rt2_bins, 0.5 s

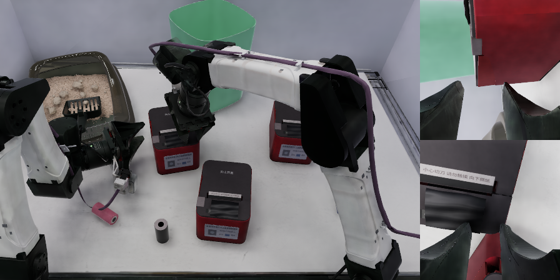R 338 28 112, 40 15 -91, 38 -93 1, 30. L 363 150 92, 45 -88 -13, -7 11 -99, 38. Camera -243 3 699, 69 -2 -72, -1 -100 2

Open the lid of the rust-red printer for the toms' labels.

0 123 122 115 120 135 128 172 129 118 129 128 127 122 151
